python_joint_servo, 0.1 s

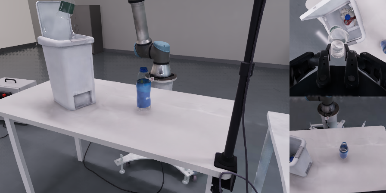R joints 111 -107 -37 -110 84 129, 625 72 588, 30 -1 -95, -90 32 -29, 29. Camera 1030 1127 484, -56 -72 -40, -79 61 0
arm.servo_j([1.942, -1.869, -0.642, -1.917, 1.467, 2.251])
arm.gripper.move(0.029)

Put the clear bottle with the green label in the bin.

arm.servo_j([1.969, -1.949, -0.804, -1.874, 1.381, 2.293])
